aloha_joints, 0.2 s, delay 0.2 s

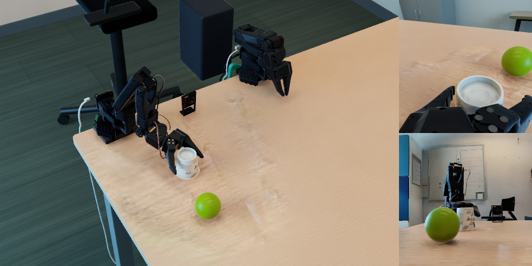R joints -24 30 67 -85 -87, 231 95 41, 89 39 -22, 40 -92 0, 78. Camera 1017 -431 998, -61 42 -68, 56 83 0
[-0.413, 0.524, 1.171, -1.491, -1.522, 0.68]

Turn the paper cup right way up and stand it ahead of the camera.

[-0.420, 0.754, 1.074, -1.612, -1.522, 0.64]
